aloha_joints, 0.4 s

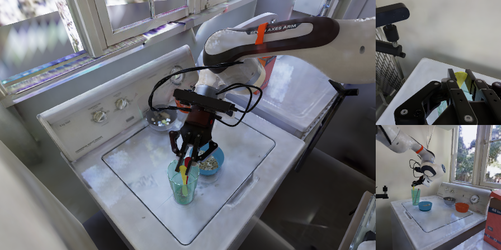R joints 7 20 3 -99 58 94 58, 537 325 186, -36 81 -46, 92 39 -3, 22. Camera 321 531 660, 48 -49 -72, -71 -70 0
[0.126, 0.354, 0.056, -1.730, 1.017, 1.644, 1.019, 0.25]

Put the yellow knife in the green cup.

[0.129, 0.388, 0.057, -1.708, 1.002, 1.647, 0.979, 0.43]
